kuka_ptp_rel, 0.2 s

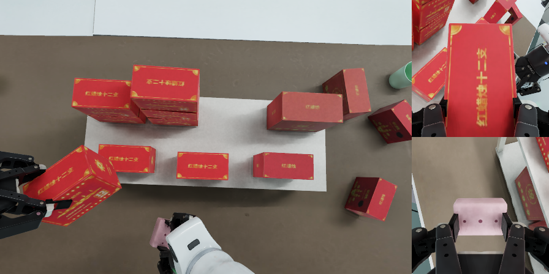R joints 35 -11 17 -130 22 144 -34, 330 88 236, 11 47 -88, 96 -29 -3, 54. L joints -9 -22 6 -114 -44 93 51, 445 237 426, 2 -72 -70, -75 -47 47, 58. Camera 473 13 876, 14 -3 -99, 1 -100 3

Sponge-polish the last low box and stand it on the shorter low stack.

R: PTP_REL {A1 -0.36, A2 7.59, A3 1.12, A4 3.63, A5 -7.52, A6 -3.05, A7 0.94}
R: GRIP(14.5)
L: PTP_REL {A1 -0.48, A2 8.79, A3 0.19, A4 13.22, A5 2.30, A6 -4.01, A7 7.86}
L: GRIP(17.5)
